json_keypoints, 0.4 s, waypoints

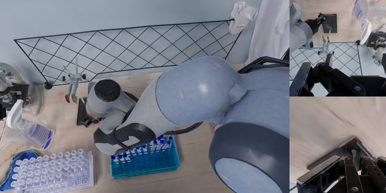R 521 222 25, 26 33 -91, -76 65 2, 13. L 351 357 402, 50 0 -86, 0 100 0, 88. Camera 135 48 735, 54 -7 -84, -13 -99 0
{"right": {"points": [489.2, 182.8, 133.2, 533.3, 211.7, 24.2, 508.6, 233.0, 24.8]}, "left": {"points": [290.7, 357.3, 505.2, 351.0, 411.2, 401.5, 351.5, 303.2, 401.8]}}

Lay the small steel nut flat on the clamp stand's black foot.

{"right": {"points": [489.4, 187.8, 126.1, 531.4, 221.8, 18.5, 516.0, 235.1, 18.6]}}
